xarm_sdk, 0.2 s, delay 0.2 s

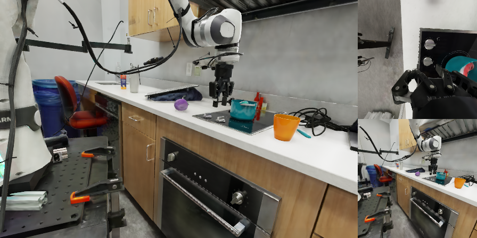R 645 140 74, 1 2 -100, 94 35 2, 59. Camera 209 -476 201, 37 89 -26, 93 -36 6
arm.set_servo_cartesian([644.9, 139.7, 74.4, 178.8, -1.0, 110.6])
arm.set_gripper_position(570)

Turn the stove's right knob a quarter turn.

arm.set_servo_cartesian([653.1, 139.0, 74.7, 180.0, -0.2, 109.0])
arm.set_gripper_position(573)
